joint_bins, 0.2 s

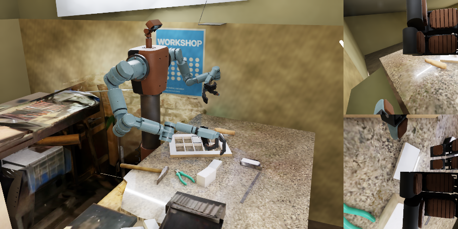R joints 127 -62 15 70 -59 -40 -73, 535 -317 82, -5 -9 -99, -96 28 2, 64, tips -74 -67 113, -89 -142 119, -65 -154 116, -14 -82 62, 5 -92 53. L joints -93 -51 -125 80 -103 -132 -16, 355 425 181, 93 1 -37, 0 -100 -3, 147, tips -81 47 121, -118 210 87, -92 222 82, -12 82 61, 8 92 53. Torso joints 380. Base. Camera 891 -1796 843, -35 87 -34, 93 38 0

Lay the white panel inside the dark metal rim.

132 133 131 112 124 132 142 118 128 128 128 128 128 128 128 128 128 128 128 128 128 128 128 128 128 128 128 128 128 128 254 128 128 128 128 128 128 128 128 128 128 128 128 128 128 128 128 128 128 128
